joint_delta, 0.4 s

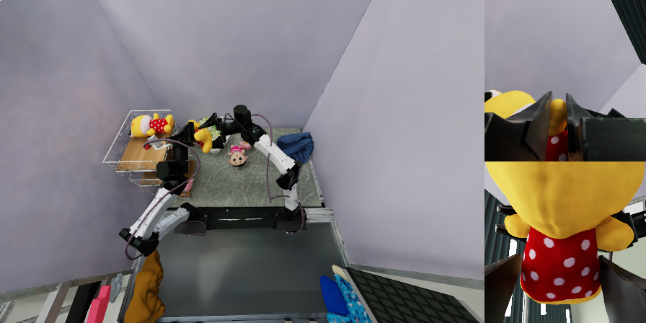R joints 45 115 130 -20 -57 110, 240 157 494, -21 98 -4, -40 -12 -91, 85. L joints -29 45 53 31 -23 -34, 264 214 539, 82 -1 57, -45 -62 64, 17. Camera -174 10 971, 52 -2 -86, -2 -100 1

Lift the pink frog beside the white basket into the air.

R475490473514463486501 L500502496500507498483
